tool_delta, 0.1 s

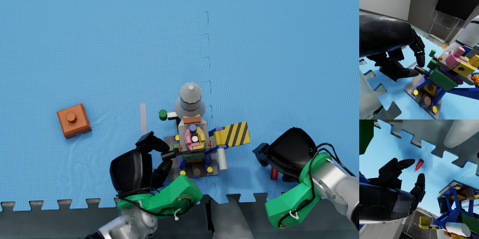R 195 999 199, -2 100 -4, -81 1 59, 35, tips -3 61 135, -5 105 133, -43 38 56. L -29 970 218, 45 78 43, 23 37 -90, 15, tips 11 -76 131, 10 -94 131, -37 -38 67. Camera 1040, 0 96 29, 100 0 0

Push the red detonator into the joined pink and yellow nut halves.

R496499511501500497497t500499500i500500500m500500500 L500500500500500500485t500500500i500500500m500500500
